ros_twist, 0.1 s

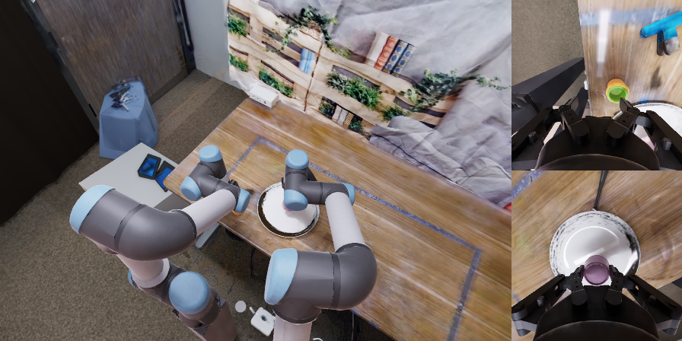R 511 182 87, 0 0 -100, -53 -85 0, 50. L 349 371 84, -9 -27 -96, 100 -5 -8, 85. Camera -93 -58 1262, 46 31 -83, 56 -83 0

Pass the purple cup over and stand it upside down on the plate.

right_twist: {linear: {x: 0.000, y: 0.000, z: 0.000}, angular: {x: 0.00, y: 0.00, z: 0.00}}
right_gripper: {position: 0.010}
left_twist: {linear: {x: 0.061, y: -0.020, z: 0.020}, angular: {x: 0.34, y: -0.18, z: -0.31}}
left_gripper: {position: 0.085}
